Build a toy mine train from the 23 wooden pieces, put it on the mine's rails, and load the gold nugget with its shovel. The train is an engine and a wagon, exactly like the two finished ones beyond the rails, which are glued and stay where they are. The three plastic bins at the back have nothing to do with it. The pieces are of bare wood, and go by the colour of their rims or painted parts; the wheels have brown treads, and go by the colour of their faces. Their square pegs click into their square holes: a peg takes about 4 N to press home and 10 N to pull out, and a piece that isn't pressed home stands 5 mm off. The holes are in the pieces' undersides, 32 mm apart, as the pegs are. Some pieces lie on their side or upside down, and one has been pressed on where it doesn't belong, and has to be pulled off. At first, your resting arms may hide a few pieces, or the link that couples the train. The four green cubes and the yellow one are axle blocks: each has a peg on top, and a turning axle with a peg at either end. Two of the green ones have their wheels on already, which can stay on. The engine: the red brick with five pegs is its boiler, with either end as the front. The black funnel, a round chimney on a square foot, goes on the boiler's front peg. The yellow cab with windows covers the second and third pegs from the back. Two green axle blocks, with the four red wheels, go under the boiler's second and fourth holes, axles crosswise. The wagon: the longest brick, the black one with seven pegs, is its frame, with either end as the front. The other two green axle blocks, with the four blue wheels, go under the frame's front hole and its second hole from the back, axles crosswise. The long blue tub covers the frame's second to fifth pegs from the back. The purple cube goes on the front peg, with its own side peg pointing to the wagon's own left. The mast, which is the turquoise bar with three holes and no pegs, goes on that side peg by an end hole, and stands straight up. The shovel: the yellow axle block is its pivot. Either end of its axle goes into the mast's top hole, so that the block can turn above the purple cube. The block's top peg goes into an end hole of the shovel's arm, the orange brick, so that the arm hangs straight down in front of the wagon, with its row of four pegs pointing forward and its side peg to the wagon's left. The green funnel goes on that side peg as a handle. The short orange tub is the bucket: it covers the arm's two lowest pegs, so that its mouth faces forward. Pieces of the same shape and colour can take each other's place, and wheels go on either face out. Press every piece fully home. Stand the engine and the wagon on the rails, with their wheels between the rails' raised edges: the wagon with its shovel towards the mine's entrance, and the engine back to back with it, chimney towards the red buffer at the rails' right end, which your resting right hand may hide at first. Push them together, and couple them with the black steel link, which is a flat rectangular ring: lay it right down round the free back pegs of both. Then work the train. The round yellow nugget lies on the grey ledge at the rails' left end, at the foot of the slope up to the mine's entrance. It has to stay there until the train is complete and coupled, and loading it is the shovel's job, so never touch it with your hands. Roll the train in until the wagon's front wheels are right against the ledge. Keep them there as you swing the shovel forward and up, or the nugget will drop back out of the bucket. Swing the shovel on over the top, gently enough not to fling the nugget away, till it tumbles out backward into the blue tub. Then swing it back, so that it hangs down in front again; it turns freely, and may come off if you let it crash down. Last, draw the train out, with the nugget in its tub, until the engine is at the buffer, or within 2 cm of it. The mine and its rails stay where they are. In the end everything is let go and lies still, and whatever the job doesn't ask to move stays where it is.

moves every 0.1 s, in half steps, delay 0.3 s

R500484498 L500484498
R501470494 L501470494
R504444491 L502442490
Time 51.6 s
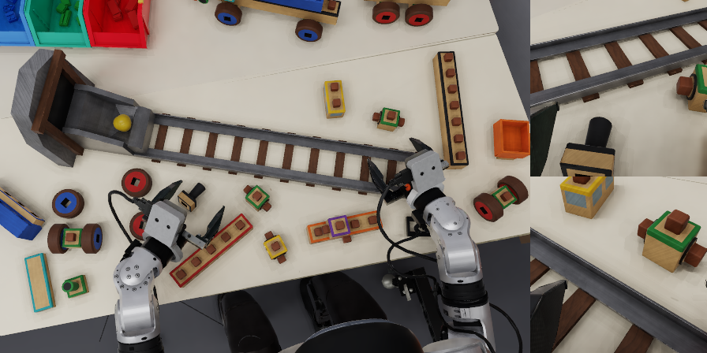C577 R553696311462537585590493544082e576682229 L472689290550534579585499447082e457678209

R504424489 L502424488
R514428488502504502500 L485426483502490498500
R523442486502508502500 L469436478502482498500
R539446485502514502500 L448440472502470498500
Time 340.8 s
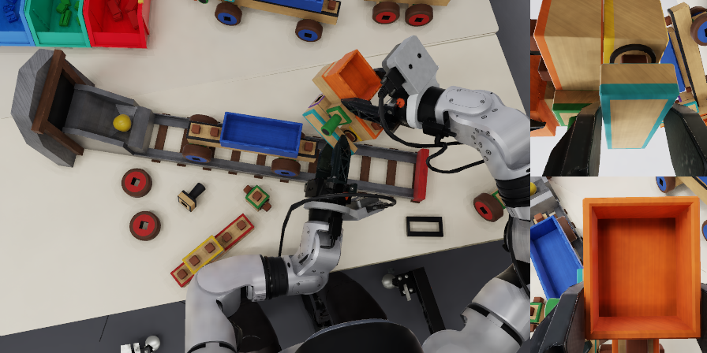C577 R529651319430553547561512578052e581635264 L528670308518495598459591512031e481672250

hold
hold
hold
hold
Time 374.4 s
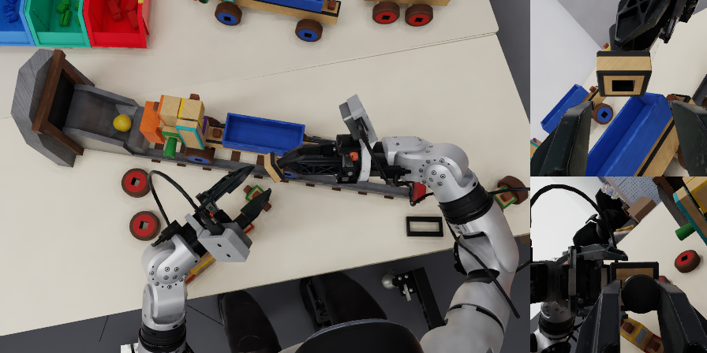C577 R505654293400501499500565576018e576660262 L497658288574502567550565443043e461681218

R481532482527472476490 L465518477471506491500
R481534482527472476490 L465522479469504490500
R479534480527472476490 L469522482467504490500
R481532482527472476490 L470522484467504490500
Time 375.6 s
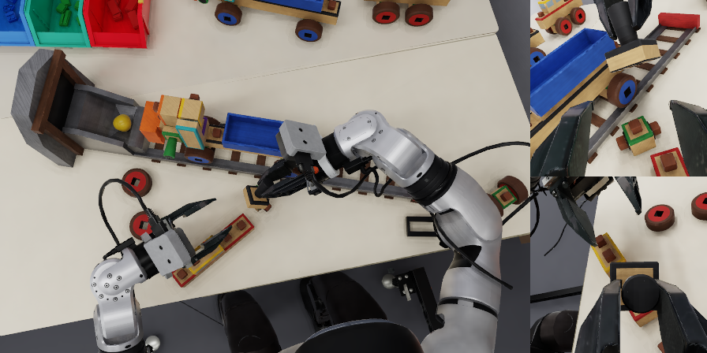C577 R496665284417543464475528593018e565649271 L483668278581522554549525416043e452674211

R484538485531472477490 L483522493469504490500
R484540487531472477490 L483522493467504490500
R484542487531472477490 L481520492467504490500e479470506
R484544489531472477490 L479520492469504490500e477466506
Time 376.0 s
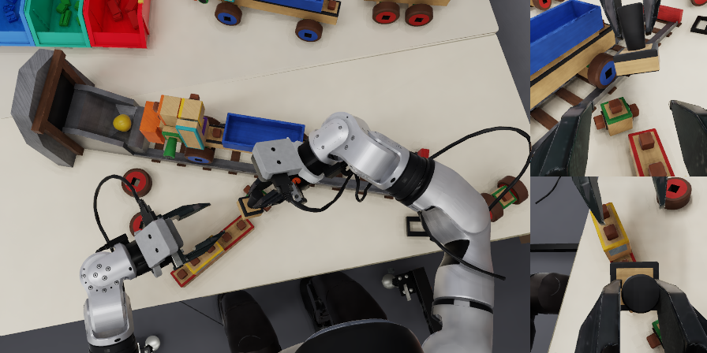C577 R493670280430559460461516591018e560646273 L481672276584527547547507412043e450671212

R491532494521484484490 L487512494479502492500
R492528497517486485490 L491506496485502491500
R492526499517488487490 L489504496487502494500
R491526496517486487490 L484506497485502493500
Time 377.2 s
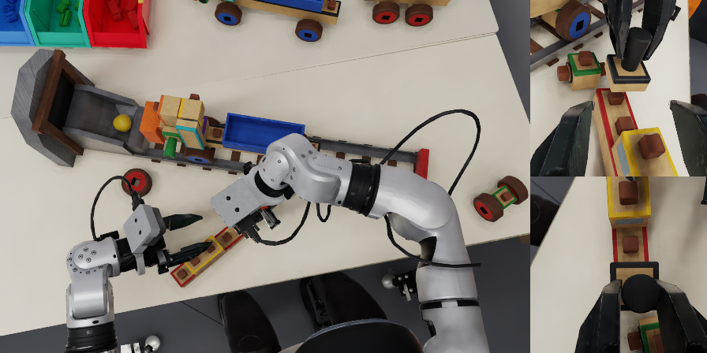C577 R488683275457583464438502578018e548644274 L476680273589533531541473413043e444663214

R499502506 L493492505e494488501
R497500504 L493492503
R497500504 L493492505
R497500504 L493492505
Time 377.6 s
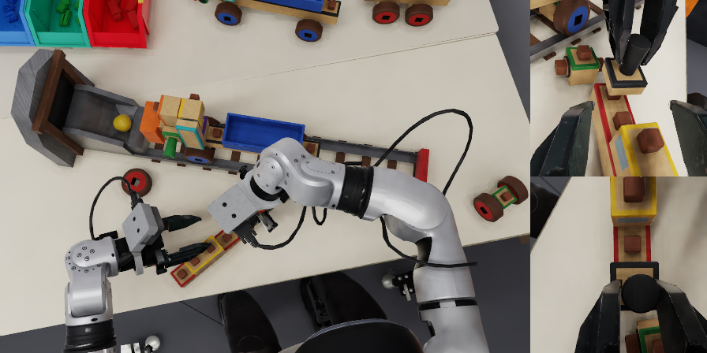C577 R487685275460585465435501576018e546644274 L476680273589534530540470413043e444663215

L493494505
L495494503
L498496502
hold
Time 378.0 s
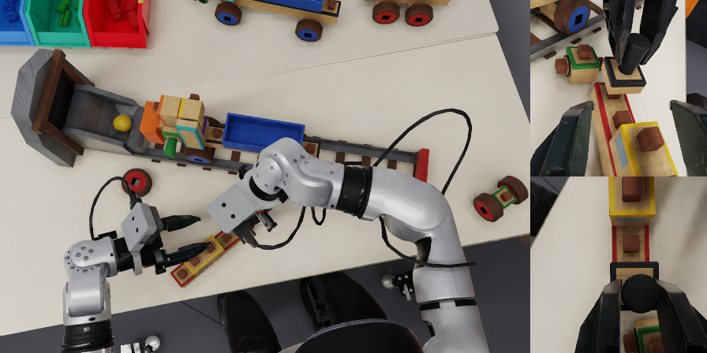C577 R487685275461585466435501576018e546644274 L475680273589533530540470414043e444662215

hold
hold
R502504500502502500490
R502510500504502503490
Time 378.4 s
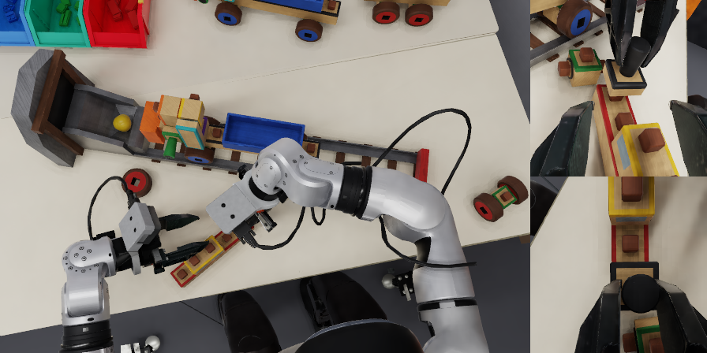C577 R487685275461585466435500576018e546644274 L475680273589533531541470414043e443661215

R504514499
R505516497
R504512499
R502510498
R502508498
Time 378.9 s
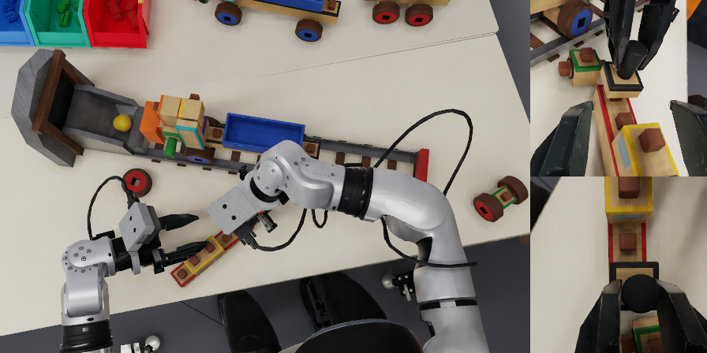C577 R487686275459586468436498577018e547644274 L475680273589533531541470414043e443661215

R502510498
R502508498
R502506498
R502504498
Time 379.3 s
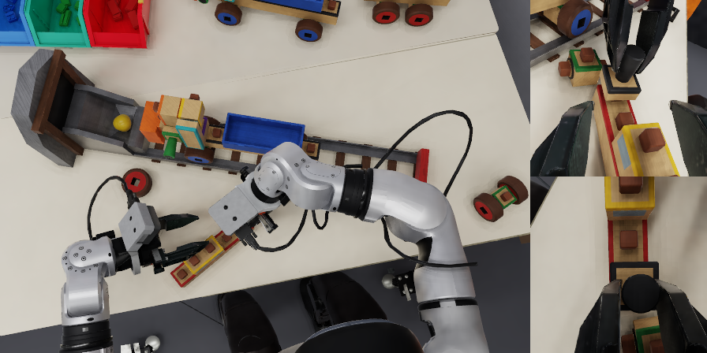C577 R487687275459586469436498577018e547645274 L475680273589533531541470414043e443661215

R502504498
R502504498
R502504498
R502504498
hold
R502498500
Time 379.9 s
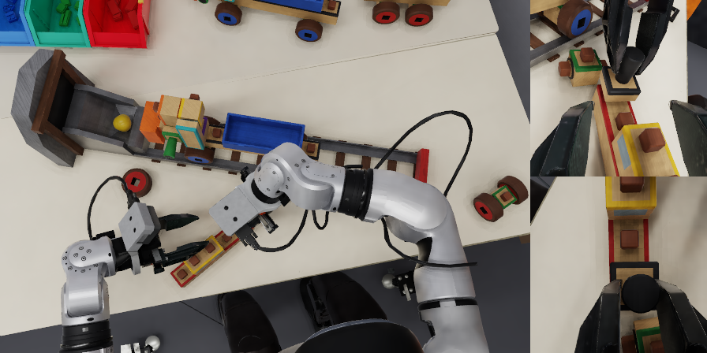C577 R487687275459586468436498577018e547645274 L475680273589533531541470414043e443661215

R500492500
R500490500
R498490500500498500490
R498492500
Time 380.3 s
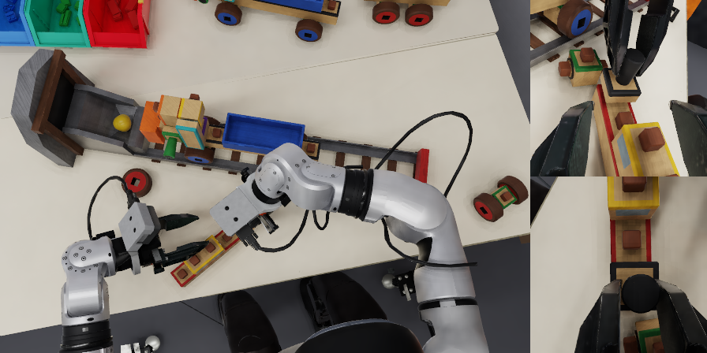C577 R488688275459586468436498577018e547646274 L475680273589533531541470414043e443661215

R498494500
R498496500
R498498500
R498502500
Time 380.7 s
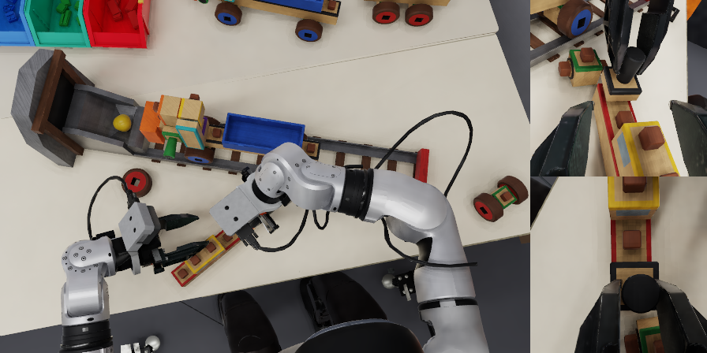C577 R488688275460586468436499577018e547645274 L475680273589533531541470414043e443661215

R498504500
hold
hold
hold
hold
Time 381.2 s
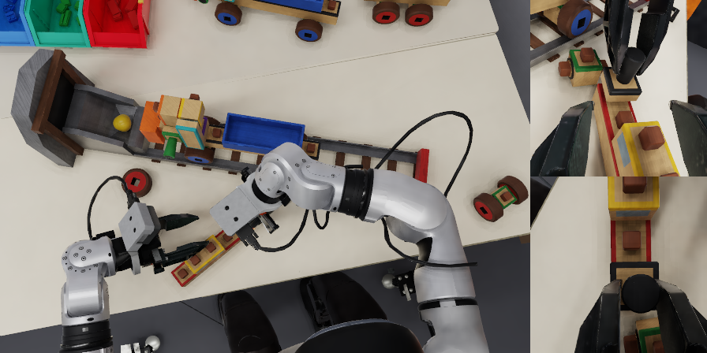C577 R488688275460586468436499576018e547646274 L475680273589533531541470414043e443661215

R502506498
R502512498
R504516499498500498490
R506518499499502496490
R508522499499502494490
R511524498497502493490
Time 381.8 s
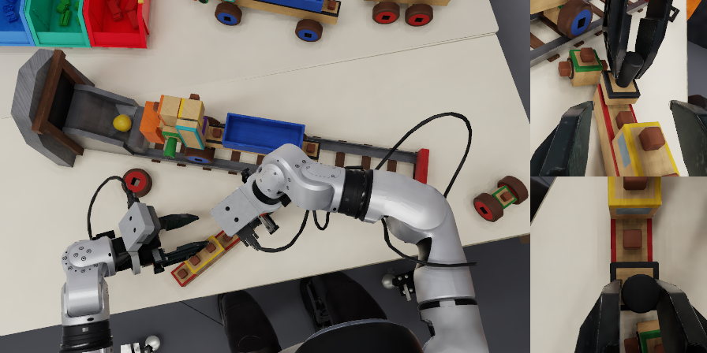C577 R488689275459585468435498576018e547646274 L475680273589533531541470414043e443661215

R508518499499502494490
R509516497499502494490
R509516497499502494490
R509516497499502494490
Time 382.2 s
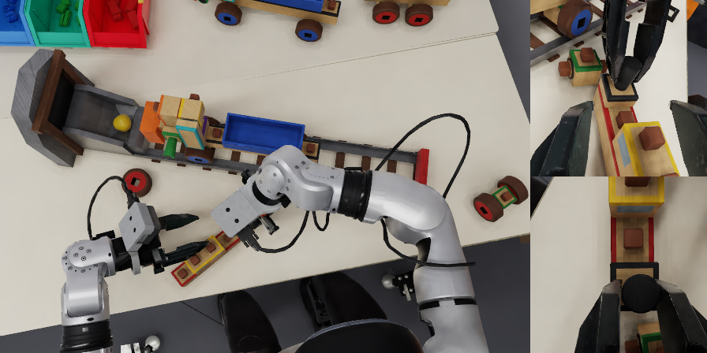C577 R488690275460586467435498576018e547647273 L475680273589533531541470414043e443661215

R508516499499502494490
R502506498500500498490
R498498500502500500490
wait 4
R500500500500500500514
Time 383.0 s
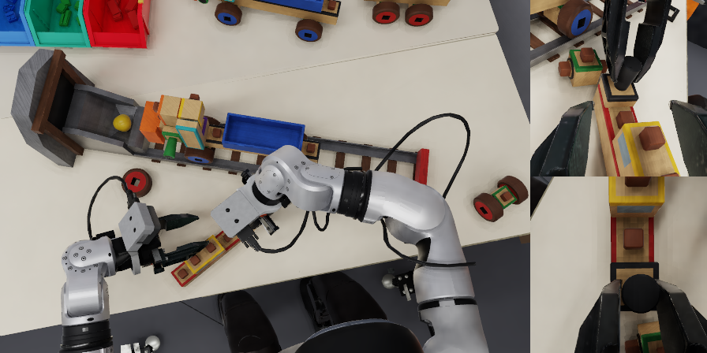C577 R488690275460586468435498576018e547647273 L475680273589533531541470414043e443661215

R500500500500500500513
R500500500500500500511
hold
hold
hold
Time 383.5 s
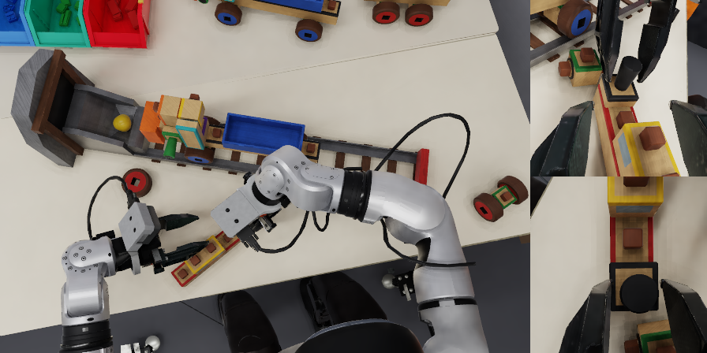C577 R488690275460586468435498576029e547647273 L475680273589533531541470414043e443661215

hold
R505486505
R512472510
R523448518
R526430523
R523426498498502512500
R515432472498506522500
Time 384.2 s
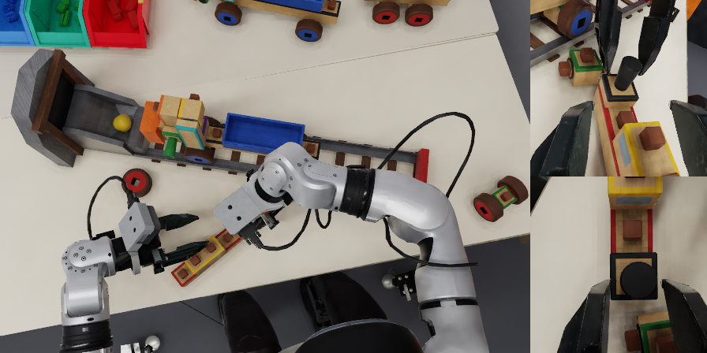C577 R490688276461586469436499576030e549645274 L475680273589533531541470414043e443661215

R499434459496512534500
R485434461497514540500
R475432471496518542500
R475430479496520542500
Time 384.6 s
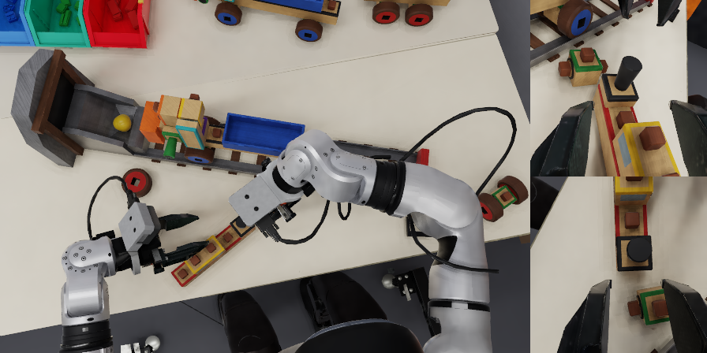C577 R494677277454583470438494579030e555641274 L475680273589533531541470414043e443661215

R478432488496524542500
R480434496497526540500
R483434503495528538500
R486434510495528538500
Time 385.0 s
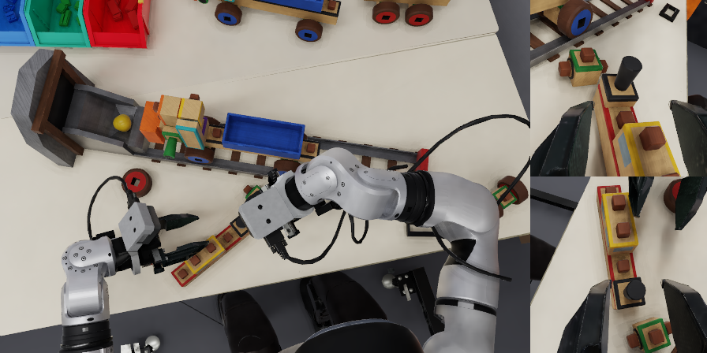C577 R491667272433570475451483585030e562643273 L475680273589533531541470414043e443661215

R493438517496530536500
R496438520496532536500
R502442525494534533500
R505446527492534531500
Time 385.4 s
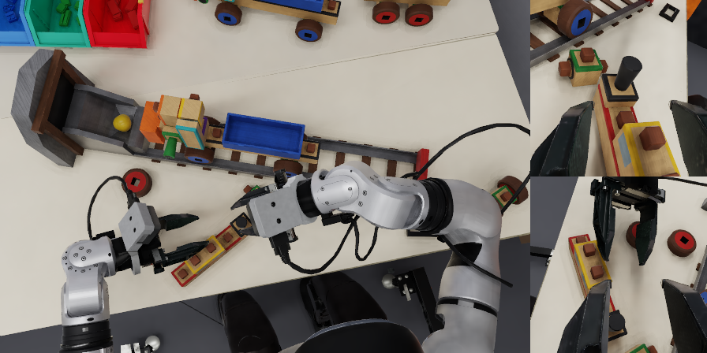C577 R488657273416552487470476592030e565647272 L475680273589533531541470414043e443661215

R512450533493534529500
R516454535493536529500
R523458541493536527500e496534491
R525462541493536525500e494534491
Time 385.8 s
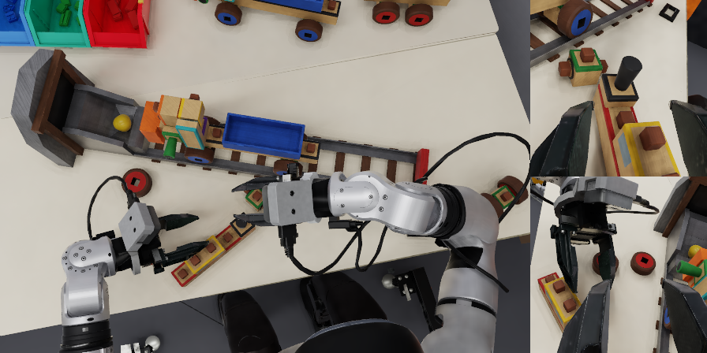C577 R488649277407535504495476597030e566651271 L475680273589533531541470414043e443661215

R534466547492540523500
R540472548492540521500
R542480546490540521500
R546484547490540521500
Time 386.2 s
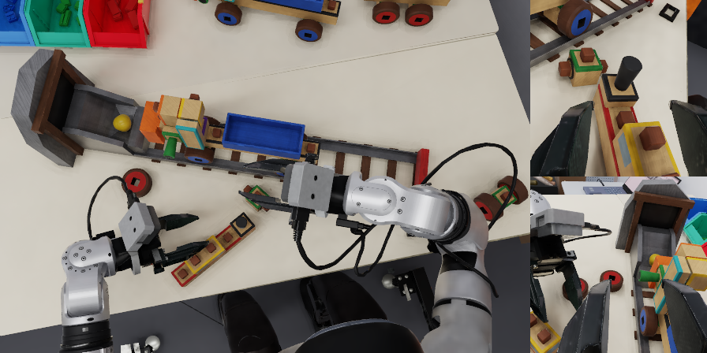C577 R491642285405521524520482596030e566657269 L475680273589533531541470414043e443661215

R551490546491540519500
R555494545491540517500
R559500543489540514500
R562504542489540514500
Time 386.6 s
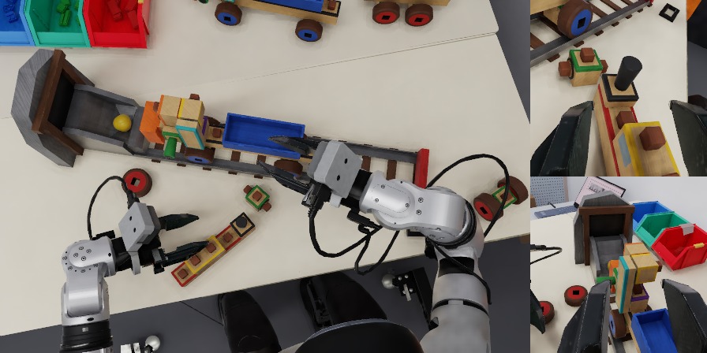C577 R499639293412512546545491589030e566661267 L475680273589533531541470414043e443661215

R564510538488540512500
R567512536488540512500
R571516533488540512500
R574522532488540512500
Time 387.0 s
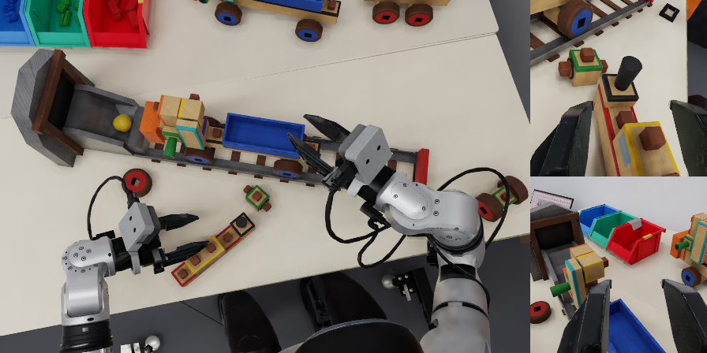C577 R510639302426508566567501574030e568665264 L475680273589533531541470414043e443661215

R547514519493526507500
R548514515493526505500
R556522514491530504500
R547520513491524504500
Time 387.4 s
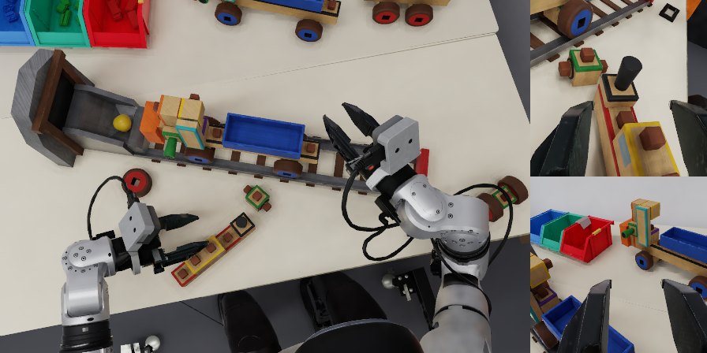C577 R522643308444510582583510555030e571669260 L475680273589533531541470414043e443661215

R551522511493524505500
R557526510491528504500
R552524507491526503500
R552522505491526503500
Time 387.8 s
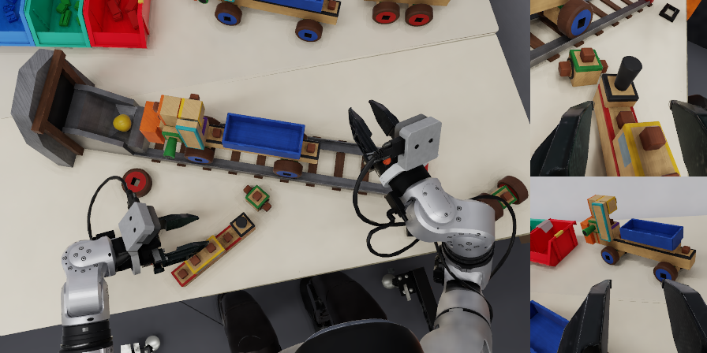C577 R531646311458513590590515540030e572671257 L475680273589533531541470414043e443661215

R560532503489530502500
R551530501491524503500
R551528499492526501500
R561532499490530500500
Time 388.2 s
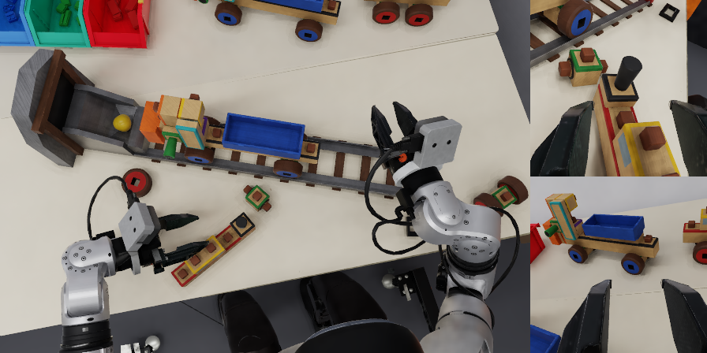C577 R541651313473517595595519523030e574673254 L475680273589533531541470414043e443661215

R553530497492526501500
R554530492492526501500
R561534489490530498500
R553530489490526498500
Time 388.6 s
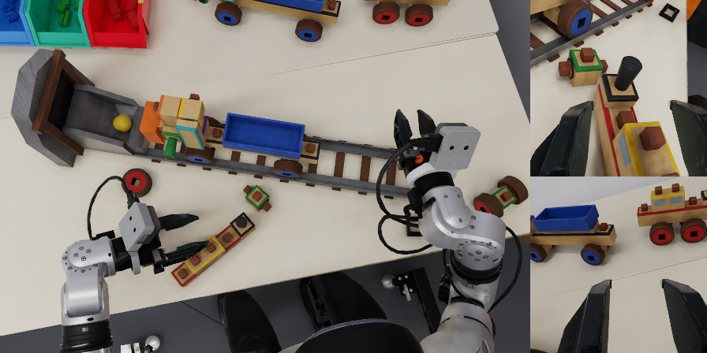C577 R552656313490523597598521505030e575676249 L475680273589533531541470414043e443661215

R553532487490526498500
R558536482488530498500
R552534483491526496500
R552530481491526496500
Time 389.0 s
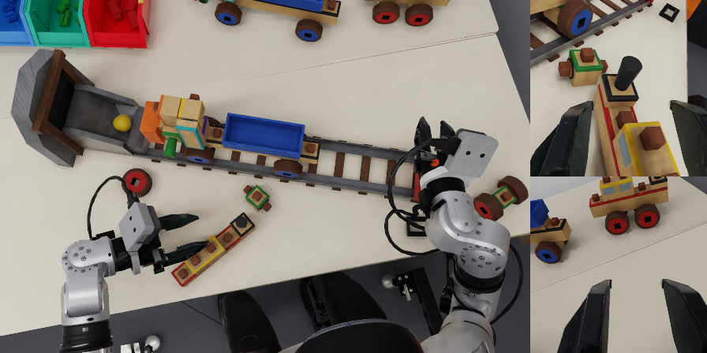C577 R562662312506529595597520488030e576678245 L475680273589533531541470414043e443661215

R557536476489530496500
R549532478491526496500
R549532474489526496500
R554534469489530494500
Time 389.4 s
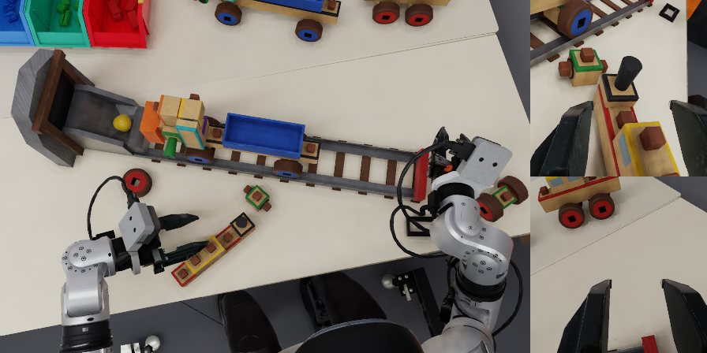C577 R572668309522535591594518470030e577679241 L475680273589533531541470414043e443661215

R546532472489524496500
R546534468489526494500
R551534465487530494500
R543532467489526494500
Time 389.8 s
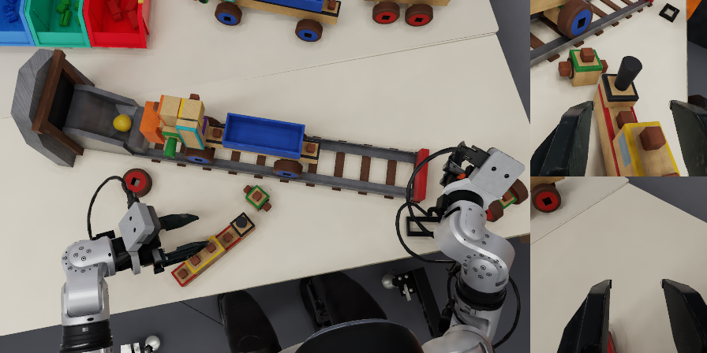C577 R581674304538541583587514453030e576681236 L475680273589533531541470414043e443661215

R541532465487526494500
R542534461485528493500
R535530466487524494500
R526526468489522492500
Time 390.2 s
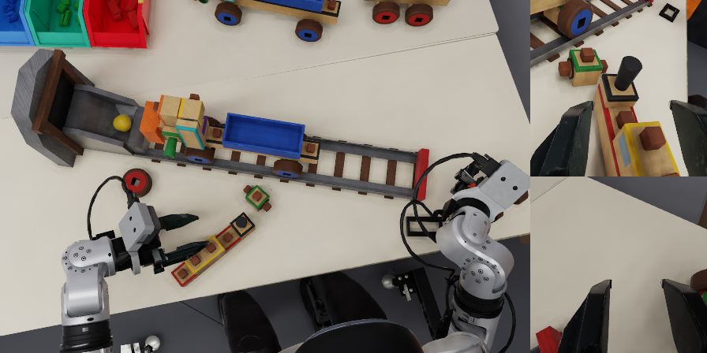C577 R589680299552545572578508438030e575682232 L475680273589533531541470414043e443661215

R521526471489520492500
R515526472489518494500e473514491
R512522478491514494500e472512495
R509516483493510495500
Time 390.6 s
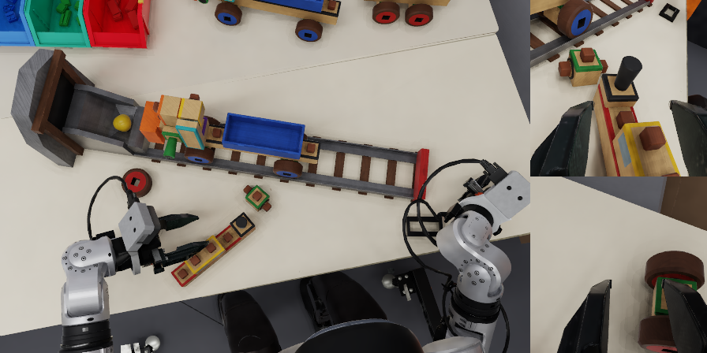C577 R596685293564548560568501427030e574684230 L475680273589533531541470414043e443661215

R508510487495506493500
R502512490495506495500
R500514490495506495500e476508500
R497516491495506495500e471508501
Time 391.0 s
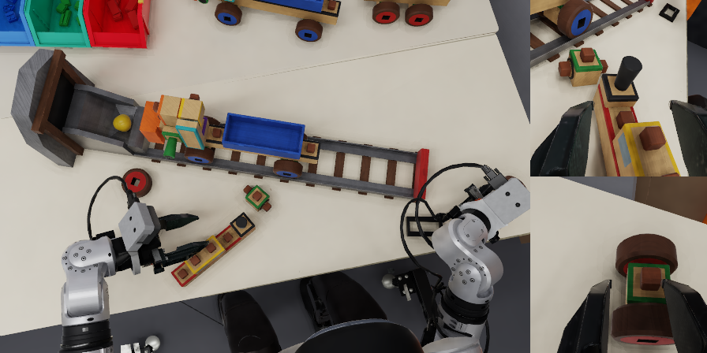C577 R598688289570550551560496420030e570686229 L475680273589533531541470414043e443661215

R499514492493506495500
R503504494495504493500
R496504497
R494502499
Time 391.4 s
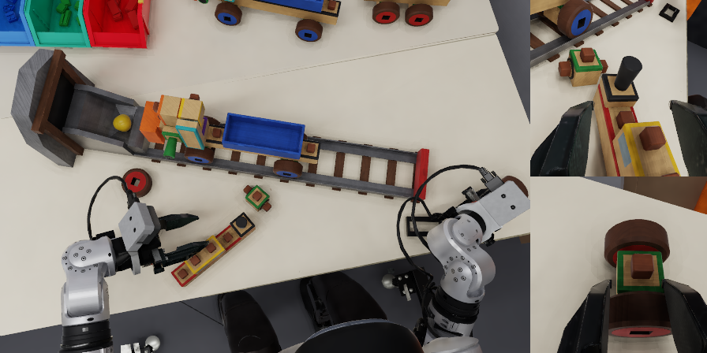C577 R599691287573551546556494417030e566687229 L475680273589533531541470414043e443661215

R492500501
R493500503
R493500503
R494500501
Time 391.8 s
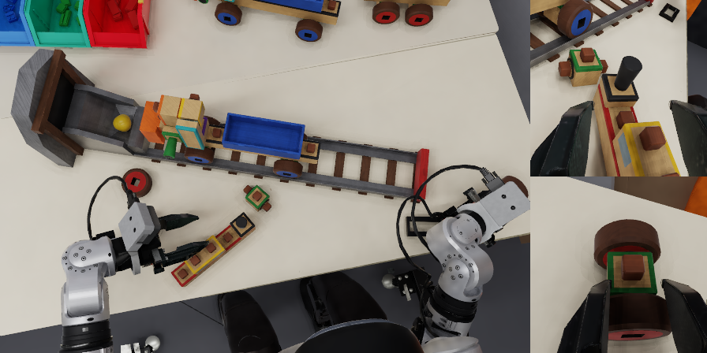C577 R600692287575550543553492416030e565687229 L475680273589533531541470414043e443661215

hold
hold
hold
hold
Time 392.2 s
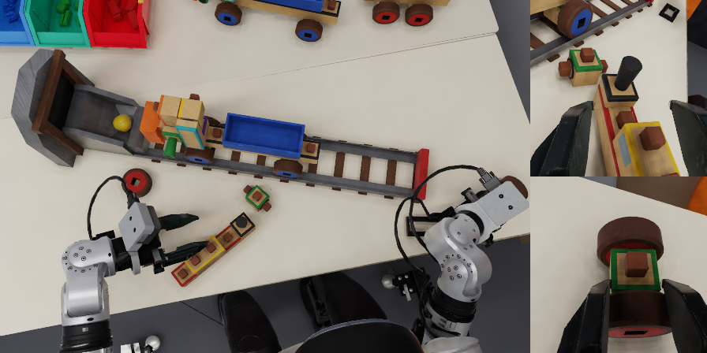C577 R599692287575550544555491417030e565687229 L475680273589533531541470414043e443661215

hold
hold
R500500500500500500538
R500500500500500500538
R500500500500500500526
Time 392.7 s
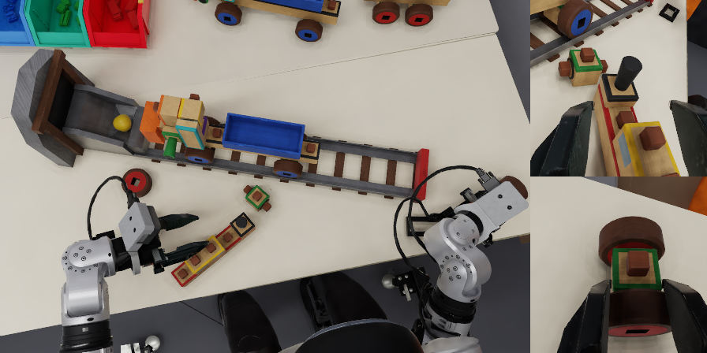C577 R598692287575550544555491417030e565687229 L475680273589533531541470414043e443661215

R500500500500500500507
hold
hold
hold
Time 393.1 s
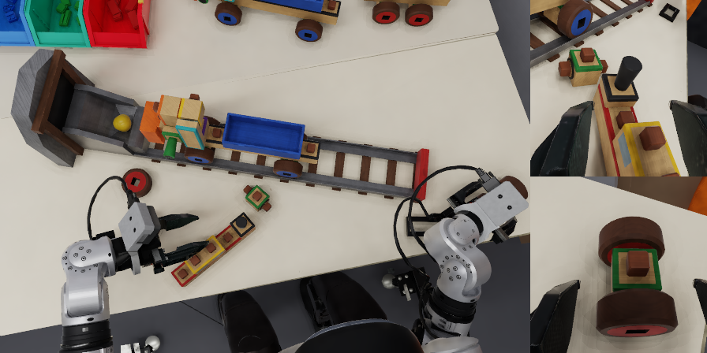C577 R598692287575550544555491417067e565687229 L475680273589533531541470414043e443661215

R506502503
R509504506
R513508508500498500500
R515512507
R515512507502500498500e496502499
R515510507e494502501
R515510505
